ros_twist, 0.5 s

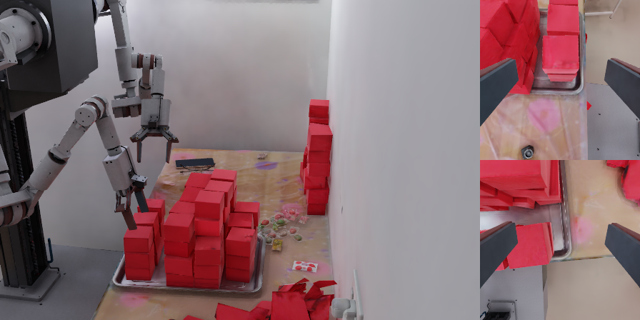R 389 -407 208, 25 1 -97, -3 -100 -2, 78. L 337 -125 240, 9 -62 -78, -99 -14 -1, 77. Camera 886 -1699 990, -17 90 -41, 98 18 0

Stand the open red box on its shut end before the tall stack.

right_twist: {linear: {x: 0.000, y: 0.000, z: 0.000}, angular: {x: 0.00, y: 0.00, z: 0.00}}
right_gripper: {position: 0.078}
left_twist: {linear: {x: 0.057, y: 0.039, z: -0.043}, angular: {x: 0.11, y: 0.07, z: 0.38}}
left_gripper: {position: 0.078}
